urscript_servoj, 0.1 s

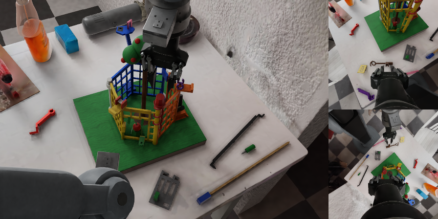R joints 52 77 -92 85 32 -5 -71, 483 -29 268, 0 0 -100, 63 78 0, 32. L joints 144 49 -65 -125 -130 6 -44, 344 143 51, 28 -9 -96, -42 -91 -4, 29. Camera 66 184 845, 51 -28 -81, -38 -92 8
servoj([0.9025, 1.3420, -1.6020, 1.4765, 0.5606, -0.0839, -1.2461]) # right
rq_move(175) # right
servoj([2.5101, 0.8612, -1.1267, -2.1895, -2.2696, 0.1116, -0.7695]) # left
rq_move(182) # left

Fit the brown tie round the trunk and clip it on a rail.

rq_move(174) # right
servoj([2.5312, 0.8648, -1.1322, -2.1722, -2.2553, 0.1084, -0.7640]) # left
rq_move(179) # left
